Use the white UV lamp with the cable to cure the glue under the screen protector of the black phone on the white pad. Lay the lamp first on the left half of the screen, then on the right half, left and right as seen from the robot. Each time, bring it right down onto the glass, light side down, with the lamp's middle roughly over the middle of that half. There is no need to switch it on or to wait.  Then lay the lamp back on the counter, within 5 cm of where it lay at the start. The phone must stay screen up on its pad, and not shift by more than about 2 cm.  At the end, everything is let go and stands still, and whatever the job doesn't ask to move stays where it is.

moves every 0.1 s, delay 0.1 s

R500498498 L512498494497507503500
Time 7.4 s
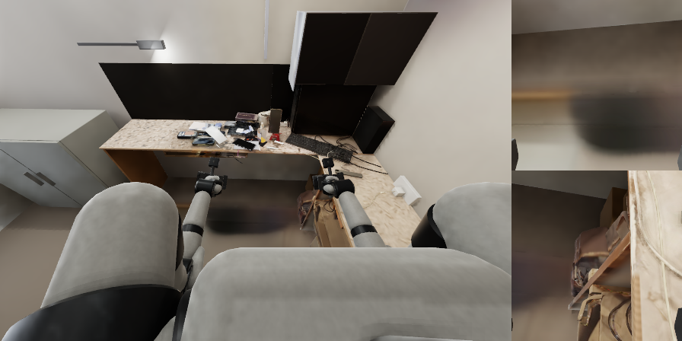C546 R587656385515565575598478499089e575605267 L446656386487565575598521498089e455605268

R499496495 L523497487493514506500
R499495493 L530496484491518507493
R501497492 L525498483491517508493
R501498491 L523495485492517509492
R501497492e495505492 L524493487492517509500
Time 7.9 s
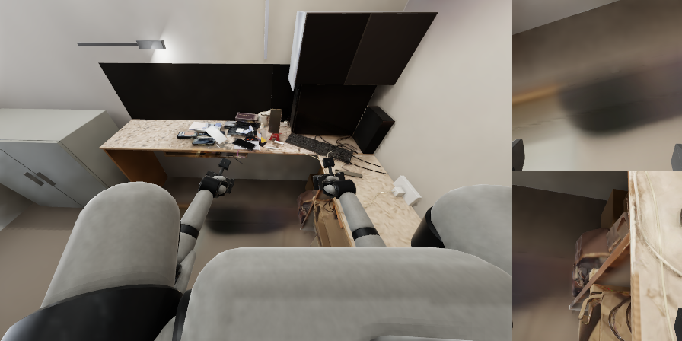C546 R586654383515564575598479499089e575606265 L459654380499573569592527472081e448602266

R502496492e494505492 L525493486492517508494
R501497492 L524493486492517508500
R497496493 L524493486492517508494
R499496493 L524493487493517508500
R500496492 L524492488493517508495
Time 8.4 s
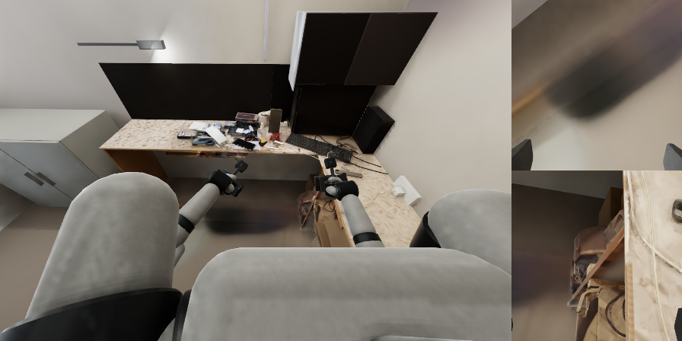C546 R587651380516564575598478498089e574607262 L475652373510582556575531442072e440594271

R501497492 L523493487493517508500
R502497492 L523492488493517508494
R501497492 L522492489493517509500
R501496492 L523492489493517509494
R501497492 L522492489493516508500
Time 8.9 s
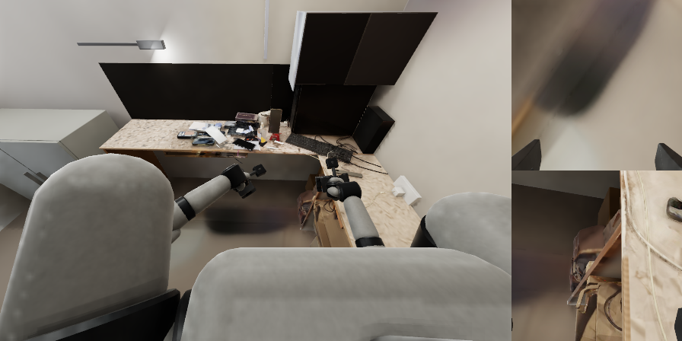C546 R587649377516564575598478498089e575608258 L490649365515590540549528418063e437583281

R501496492e496503492 L523492489493516508495
R501496492e495504492 L525492489493516508500
R501497492 L527491490493517507494
R499497492 L527491491493517507500
R500496492 L527491490493517507494
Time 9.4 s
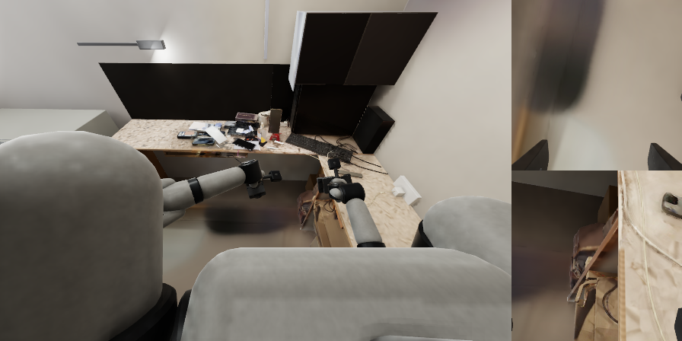C546 R587647374516564575598478499089e574609255 L502647357511597522520519404054e441571292

R501496492 L530491489493517507500
R501496493 L528491491494516506494
R501497494 L523493493496514505500
R501498494 L517494495497511504500
R501499496 L509498496498506503500
